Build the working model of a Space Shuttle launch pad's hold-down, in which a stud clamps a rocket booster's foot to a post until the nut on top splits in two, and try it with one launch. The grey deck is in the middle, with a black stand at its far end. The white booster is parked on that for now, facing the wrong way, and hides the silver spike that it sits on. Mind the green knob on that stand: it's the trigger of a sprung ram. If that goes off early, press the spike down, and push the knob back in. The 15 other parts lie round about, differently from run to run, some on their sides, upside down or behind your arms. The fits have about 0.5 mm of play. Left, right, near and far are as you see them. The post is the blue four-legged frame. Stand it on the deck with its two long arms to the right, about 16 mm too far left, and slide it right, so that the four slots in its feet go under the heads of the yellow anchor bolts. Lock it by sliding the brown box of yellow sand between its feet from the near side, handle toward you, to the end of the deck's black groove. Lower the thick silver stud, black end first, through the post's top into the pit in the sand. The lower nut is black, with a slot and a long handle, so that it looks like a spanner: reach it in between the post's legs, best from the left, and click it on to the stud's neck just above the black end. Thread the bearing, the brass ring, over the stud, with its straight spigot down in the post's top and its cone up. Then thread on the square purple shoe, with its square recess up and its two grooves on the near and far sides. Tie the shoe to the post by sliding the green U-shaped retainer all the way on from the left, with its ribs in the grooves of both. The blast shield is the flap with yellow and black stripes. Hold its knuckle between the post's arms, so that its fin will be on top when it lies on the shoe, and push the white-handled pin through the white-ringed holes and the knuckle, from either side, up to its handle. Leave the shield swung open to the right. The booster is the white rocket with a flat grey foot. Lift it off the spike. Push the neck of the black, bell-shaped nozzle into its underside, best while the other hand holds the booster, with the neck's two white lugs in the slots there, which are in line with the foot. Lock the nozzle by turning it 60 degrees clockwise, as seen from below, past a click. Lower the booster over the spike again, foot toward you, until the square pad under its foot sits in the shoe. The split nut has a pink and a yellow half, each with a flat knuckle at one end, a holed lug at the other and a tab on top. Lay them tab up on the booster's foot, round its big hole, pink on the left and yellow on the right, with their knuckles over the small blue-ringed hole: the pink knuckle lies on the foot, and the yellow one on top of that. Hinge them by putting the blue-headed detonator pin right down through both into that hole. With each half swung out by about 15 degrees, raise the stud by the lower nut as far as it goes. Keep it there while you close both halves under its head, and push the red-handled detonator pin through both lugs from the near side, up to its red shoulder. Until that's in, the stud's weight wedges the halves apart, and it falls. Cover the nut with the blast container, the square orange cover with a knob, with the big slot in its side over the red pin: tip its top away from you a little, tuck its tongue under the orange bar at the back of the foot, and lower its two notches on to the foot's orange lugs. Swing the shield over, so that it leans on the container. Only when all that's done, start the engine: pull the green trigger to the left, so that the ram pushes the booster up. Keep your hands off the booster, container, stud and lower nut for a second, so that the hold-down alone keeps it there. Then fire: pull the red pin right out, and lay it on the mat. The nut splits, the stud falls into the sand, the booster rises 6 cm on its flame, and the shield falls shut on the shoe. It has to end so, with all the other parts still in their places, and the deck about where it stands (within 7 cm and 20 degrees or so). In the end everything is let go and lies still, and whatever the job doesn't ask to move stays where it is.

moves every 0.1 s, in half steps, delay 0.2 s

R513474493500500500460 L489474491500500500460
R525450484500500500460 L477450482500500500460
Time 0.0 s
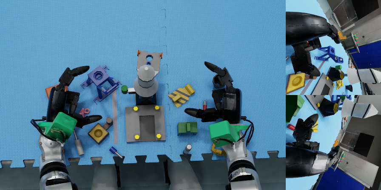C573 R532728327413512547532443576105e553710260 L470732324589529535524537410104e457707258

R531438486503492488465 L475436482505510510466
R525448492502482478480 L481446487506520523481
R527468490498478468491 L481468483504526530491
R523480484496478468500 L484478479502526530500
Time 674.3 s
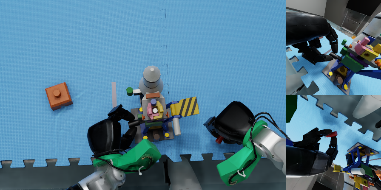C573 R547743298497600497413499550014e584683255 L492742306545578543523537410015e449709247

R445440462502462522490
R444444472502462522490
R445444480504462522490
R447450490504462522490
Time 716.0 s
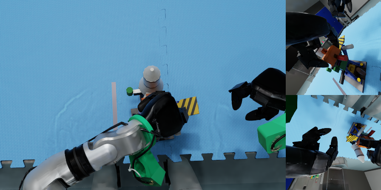C573 R554712307468593482422485561023e584671258 L508721307480584550403489479056e452696265

L500502502
L500502504
L500502506
L500500506
L500500506
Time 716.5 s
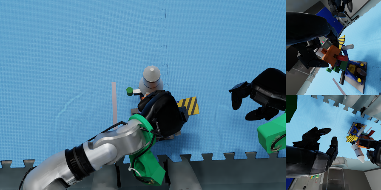C573 R554712307468593482422485561023e584671258 L508721308480584550403489479056e452696265

L500500506
L500502504504502500490
L500504500508502501490
L500504498510502501490
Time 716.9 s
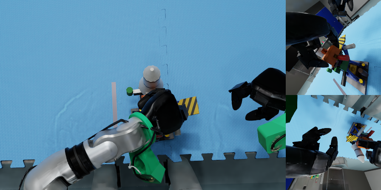C573 R554712307468593482422485561023e584671258 L508721309480584550403489479056e453696266

L500506498512500501490
L500506498512500501490
L500506496510500501490
L498508496510500501490
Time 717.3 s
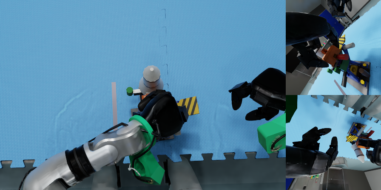C573 R554712307468593482422485561023e584671258 L508721309480581555403490480056e452697265

L498510494508500501490
L498510494508500503490
L498512494508500503490
L498512494
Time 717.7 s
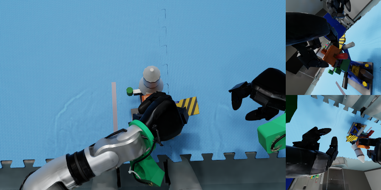C573 R554712307468593482422485561023e584671258 L508721309480577561403491479056e452698263

L498510494
L498510494
L498510494
L498510494
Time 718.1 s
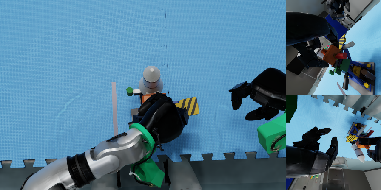C573 R554712307468593482422485561023e584671258 L508721309480574564403492478056e452699263

L498510494
L498510494
L498510494
L498510494
L498510494
L498510496
L498510496
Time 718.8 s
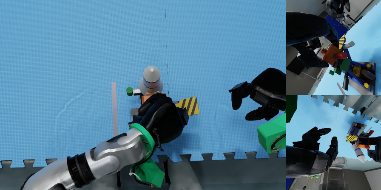C573 R554712307468593482422485561023e584671258 L508721309480574564403492478056e452699263

L498510496
L498508496
L498506494
L500502494
L500502494
L500504494
L500504494
L500504494
